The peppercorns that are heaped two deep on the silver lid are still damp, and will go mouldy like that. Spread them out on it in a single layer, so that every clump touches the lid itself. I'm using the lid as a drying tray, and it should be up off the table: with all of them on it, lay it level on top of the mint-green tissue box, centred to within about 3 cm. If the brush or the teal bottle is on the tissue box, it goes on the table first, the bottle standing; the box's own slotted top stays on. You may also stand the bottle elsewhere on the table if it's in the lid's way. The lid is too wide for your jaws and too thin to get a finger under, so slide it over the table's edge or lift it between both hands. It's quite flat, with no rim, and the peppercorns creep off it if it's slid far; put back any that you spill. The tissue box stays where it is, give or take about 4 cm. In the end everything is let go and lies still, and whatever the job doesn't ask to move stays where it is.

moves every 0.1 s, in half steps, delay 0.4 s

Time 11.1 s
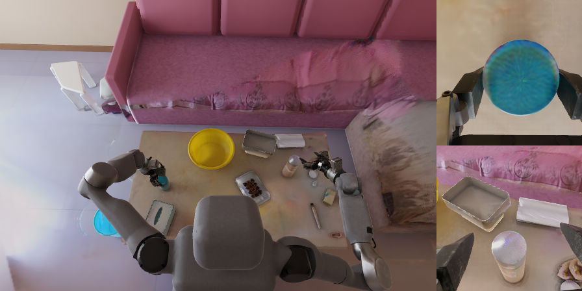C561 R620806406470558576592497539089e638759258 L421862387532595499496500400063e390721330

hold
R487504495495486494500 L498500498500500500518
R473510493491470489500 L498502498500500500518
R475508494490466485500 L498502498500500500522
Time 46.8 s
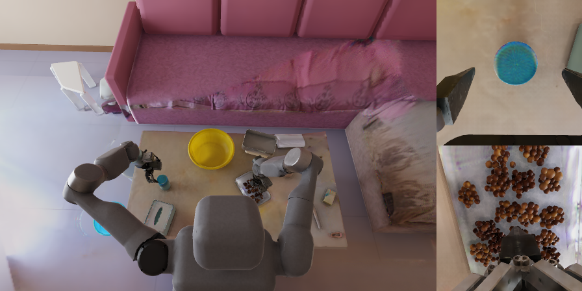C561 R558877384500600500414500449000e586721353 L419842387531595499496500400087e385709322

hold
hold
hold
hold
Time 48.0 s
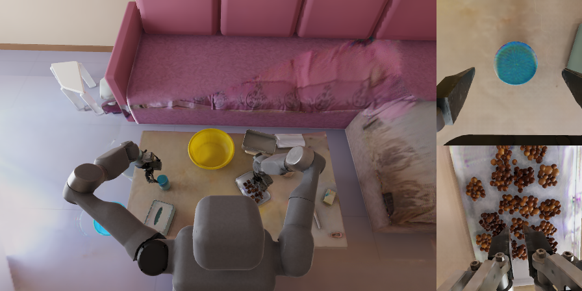C561 R559873386500600499414500450021e586718352 L419842387531595499496500400087e385709322

hold
hold
hold
hold
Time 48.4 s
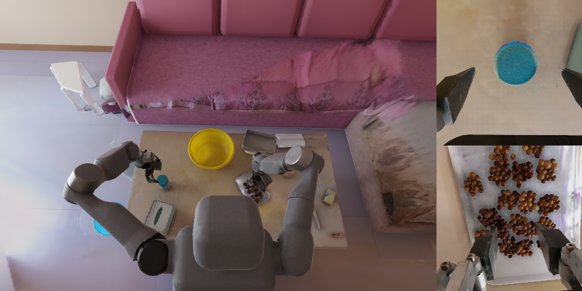C561 R558873386501600499414500450042e585718353 L419842387531595499496500400087e385709322

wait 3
R487498513500500500515
R476498526500500502515
R473498531502498502511
R488498517
R489500511500500500516
R489500513500500500516
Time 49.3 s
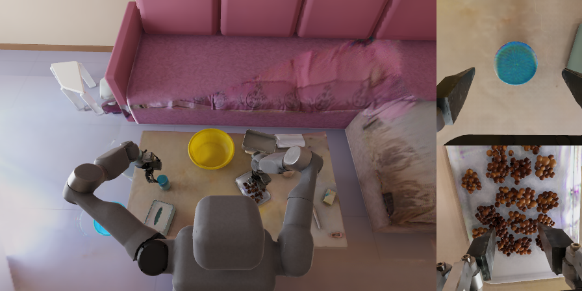C561 R556873388500600499414499450050e584719353 L419842387531595499496500400087e385709322

R487498515500500500511
R489498513
R491500513
R491500513
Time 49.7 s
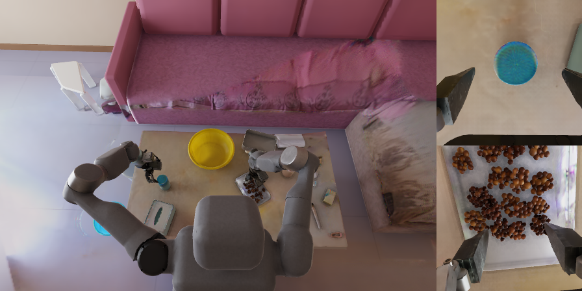C561 R553873392500600499414499449065e581720354 L419842387531595499496500400087e385709322

R491500511
R493500509
R496500504
hold
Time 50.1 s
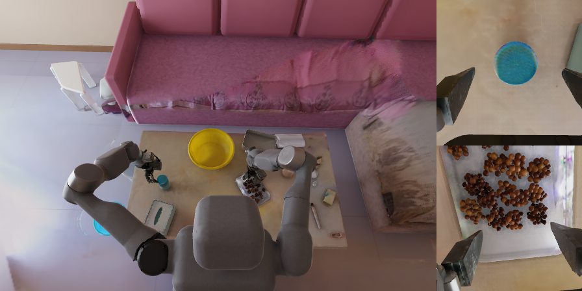C561 R551873394500600499414499449072e579721354 L419842387531595499496500400087e385709322

hold
hold
hold
R486502525
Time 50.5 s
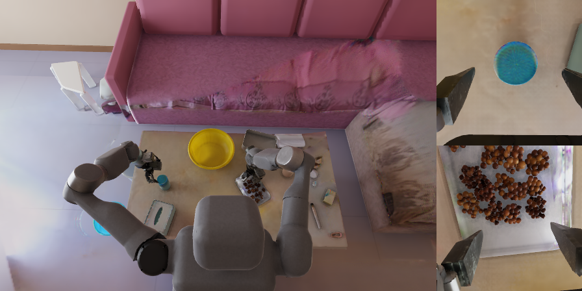C561 R549873396500600499414499449072e578722355 L419842387531595499496500400087e385709322

R471504551
R474504547
R475504549
R471506555
R475504549
R490520525
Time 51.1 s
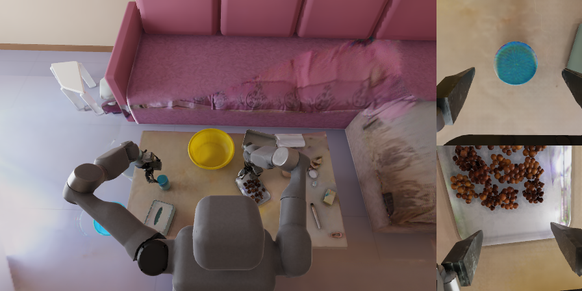C561 R546873401499600499414499449072e574725355 L419842387531595499496500400087e385709322

R501538510
R502544502
R502540500
R506526497
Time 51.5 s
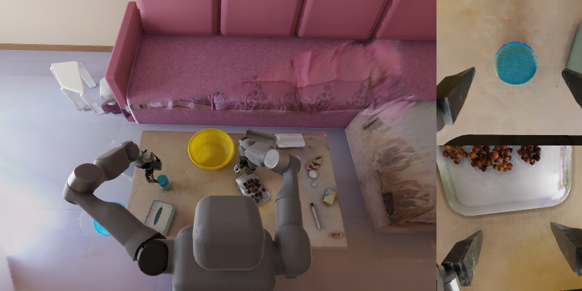C561 R540874410499600499414499449072e567731355 L419842387531595499496500400087e385709322

R508516495
R515506486
R520504476
R543504466500512498500
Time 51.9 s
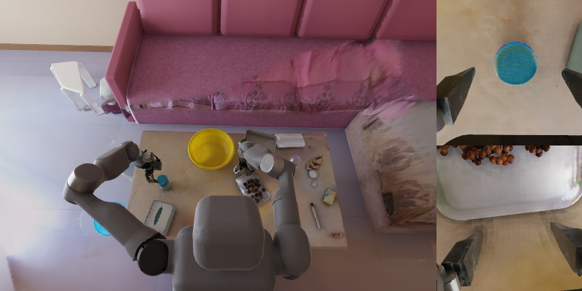C561 R540882410499600499414499450072e565738354 L419842387531595499496500400087e385709322

R561504464498524498500
R570504457498526500500e575486491
R500500500500500500500
R500500500500500500500
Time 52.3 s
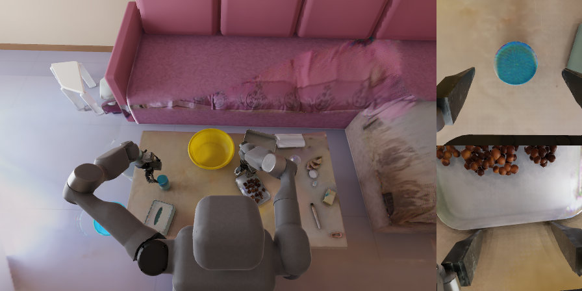C561 R543883408499600500413500451072e567737354 L419842387531595499496500400087e385709322

R480500504504504502500
R511502491
R508500499
hold
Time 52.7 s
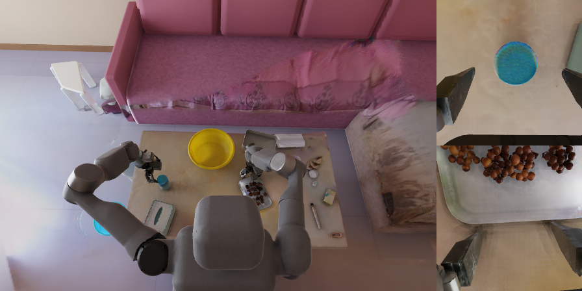C561 R548883406500600501409500458072e574736354 L419842387531595499496500400087e385709322

R504500500
R509500493498506498500
R515502486496510496500
R513502485498506498500
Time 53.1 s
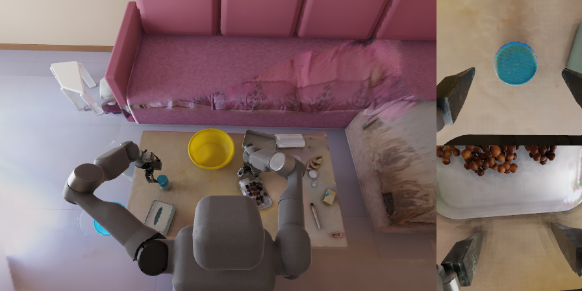C561 R547883405499600501409500459072e574736354 L419842387531595499496500400087e385709322

R509500485
R512500481498504500500
R517500484500506500500
R521500486500508500500
R524500482500510500500
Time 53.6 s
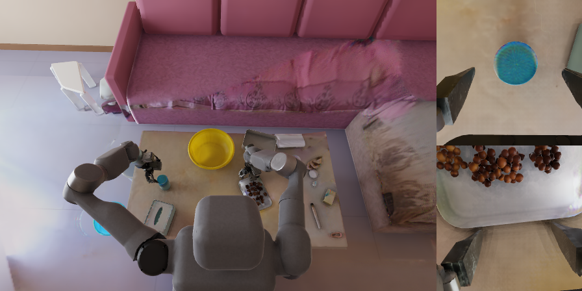C561 R549883403501600500407501463072e575735354 L419842387531595499496500400087e385709322

R524500482500510500500
R524502478498510500500
R522500478500510502500
R522500478500510500500
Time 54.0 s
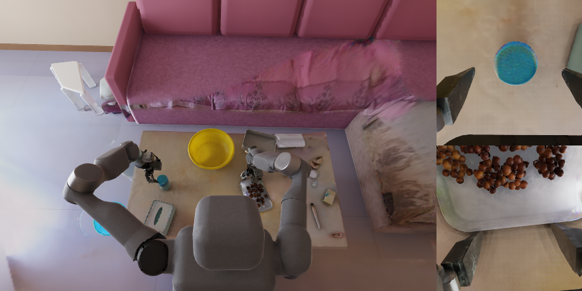C561 R553883400501600500406501467072e579734353 L419842387531595499496500400087e385709322

R524500474498512500500
R524500476500512500500
R524500476500512500500
R518500476498510500500
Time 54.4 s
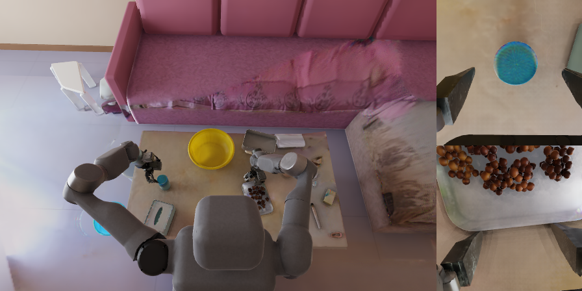C561 R558883397500600500403501474073e584732352 L419842387531595499496500400087e385709322

R514500483498508500500e506490499
R507500491e496490502
R509500491500502500500
R507500489500504500500
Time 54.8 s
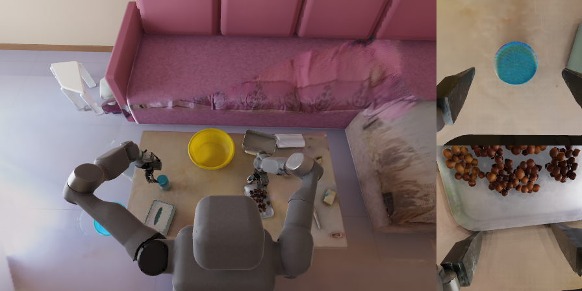C561 R563883392501600500402501483073e589730351 L419842387531595499496500400087e385709322

R509500487
R511500489500504500500
R511500489500506500500
R507500493
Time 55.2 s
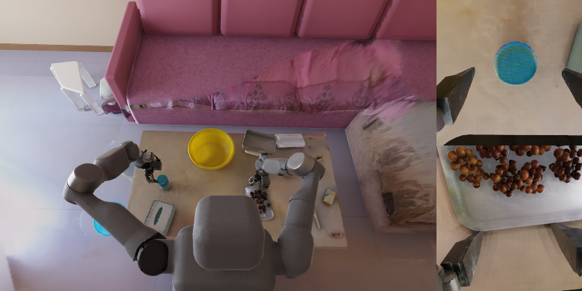C561 R564883390500600500401500486073e590729351 L419842387531595499496500400087e385709322

hold
hold
hold
R501502492 L508498475510512499500
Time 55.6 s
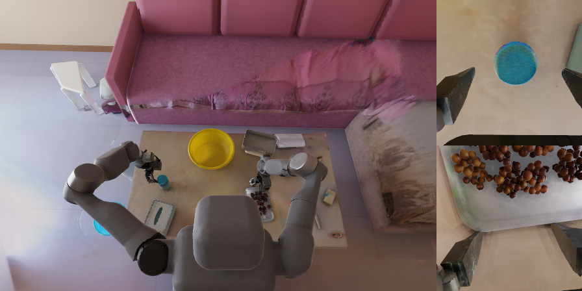C561 R566883388500600500401500489073e592729350 L419842387531595499496500400087e384709322

R503502486500498502500 L515494450520526498500
R504502476500500502500 L527490429520530496493
R507500469500506500500 L534488432522530496493
R506502461498508500500 L536488434522530494492
R504502459498508500500 L534488432520530494495
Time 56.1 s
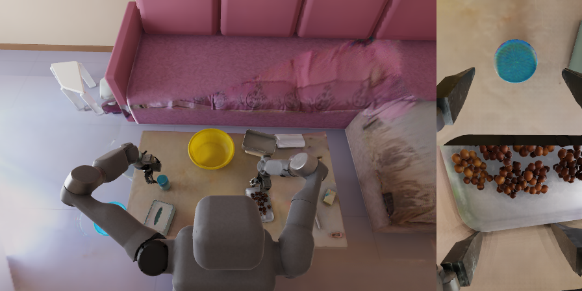C561 R566883387500600500401500489073e593728350 L419842385531595503490506401087e382708318

R504502457500510500500 L532488435522530496493
R503502453498510500500 L532488437522528496495
R503502451498510500500 L534488434522528496493
R502502456498510500500 L532486437522528496495
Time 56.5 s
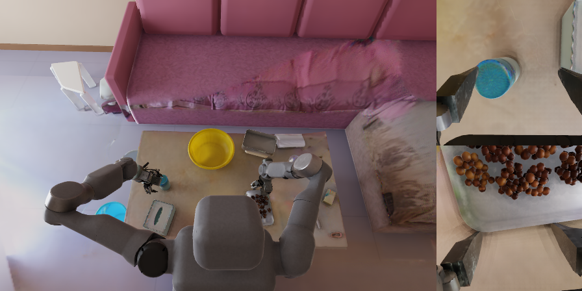C561 R568883382500600501400500493073e596727348 L423840372534594511468522408080e374707302

R502502456498508500500 L534486438522528494494
R504502457498508500500 L535486442523528494495
R506502455498510500500e530504483 L537490446524528496494
R506502457498510500500e530506481 L537490450524528496495
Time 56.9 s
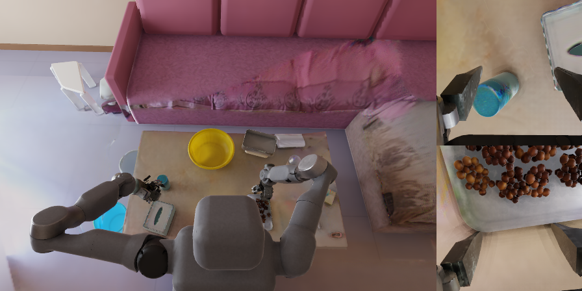C561 R568883374500600501400500501073e600726347 L427838359537591519450537422073e368714281

R502502458498510502500 L540492454524528496493
R500502456498508502500 L537500452522528496495e520514436
R498502462498508502500 L547504449517516490493e515494452
R501502468498506500500 L551510445511504485495
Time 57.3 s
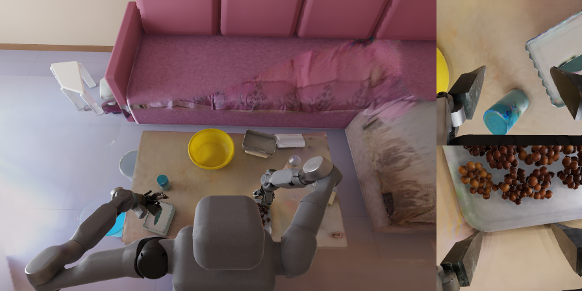C561 R570883367501600501400501508073e604726344 L432837347544586525435550442066e368730254

R501502472498506500500 L553514443506502483500
R497502472 L556518452506500483495e505488485
R497502472 L560522458508500483500e494484505
R495502472 L562528452507502485500
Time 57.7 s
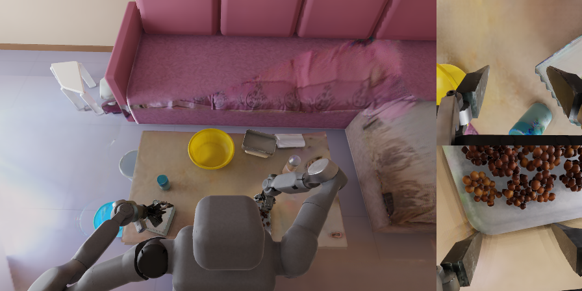C561 R570883360500600501401500514073e608726342 L440837338552580531431560461059e373734240

R496502480 L537520466501500490500
R496502480 L536518474503500490500
R495502474 L548522475509500487500e504522500
R495502470 L558530460507498485500e511532491
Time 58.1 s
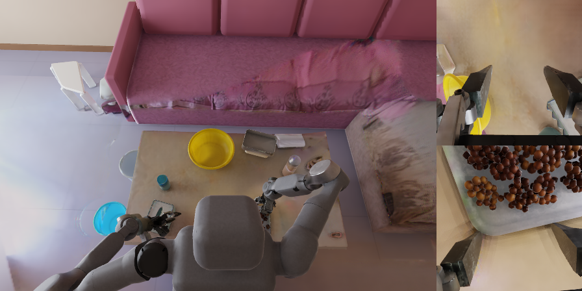C561 R570883356500600500401499517073e610726341 L452841329561571536438571466054e374734235

R496502478 L536520474503498490500
R496502480 L538518476503500490492
R496502478 L548522475509500487492
R495502472e511510491 L559528464507498485494
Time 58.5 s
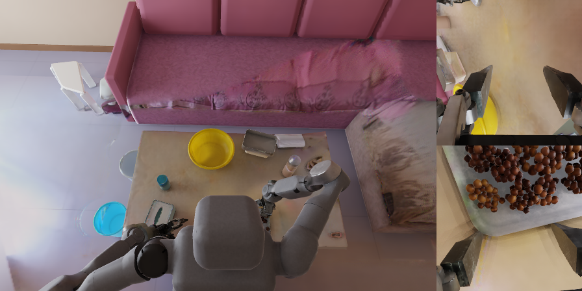C561 R569883352500600500401499517073e610726340 L461845323567563539444577470053e376738234

R498502480e511510491 L534520479503498492500
R494502482 L536518478503500490500
R494502480 L548522475509500487500
R494502477 L557530464507498485500
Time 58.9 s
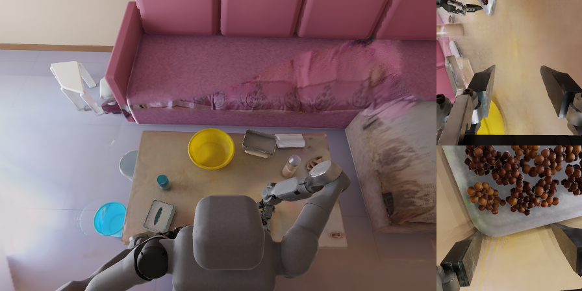C561 R568883348500600500401500517073e611727340 L471849317572555542452583473047e380745230

R496502482 L534520477503498492500
R496502484 L534520479505500491493
R498502484 L548522475509500487493
R498502482 L557532464506500483494
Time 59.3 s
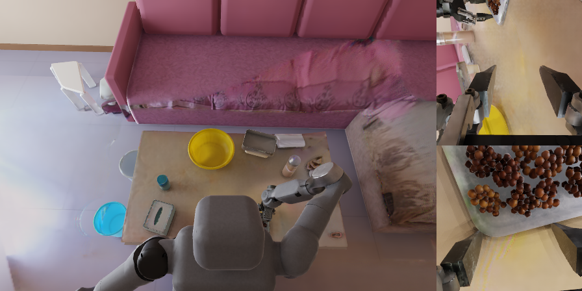C561 R568883345500600500401500517073e612728339 L481853312576547544459588477046e385753226

R499502488 L534522477503500492500
R499502492 L532524481503498492495
R499502494 L548522477509498487500
R499502492 L561532464507500485500
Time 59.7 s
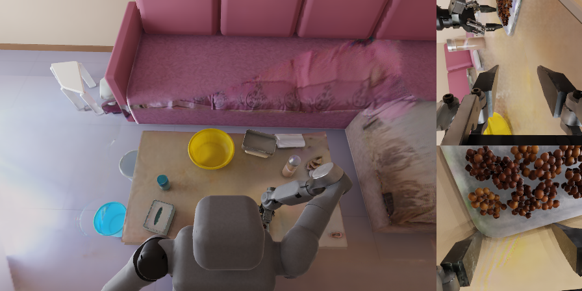C561 R567883343499600500401499517073e613728338 L490856307580537547467593482040e392761223

R499502494 L534524479503500492500
R502494502 L534524483501498494500
R505486508 L550524481505496493500
R506480516 L566528471503496492500
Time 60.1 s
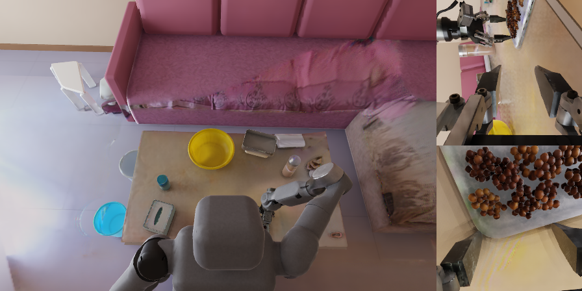C561 R567883342499600500401499517073e613728338 L500860302583528549476596487035e400769221

R503486512 L538520480
R516474515 L535522485502498496500
R530460515 L551524485506494495500
R537450527 L566528477503494494500
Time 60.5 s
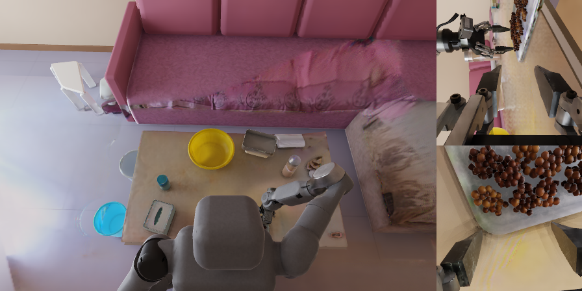C561 R567881342500600499401500517073e614727338 L510865297583521551482598489035e408776220

R522468518 L540520482e531524507
R522466518e528478473 L537524486502498496495
R530458515e535472466 L549528485505496493495
R529454525 L558528480503496494500
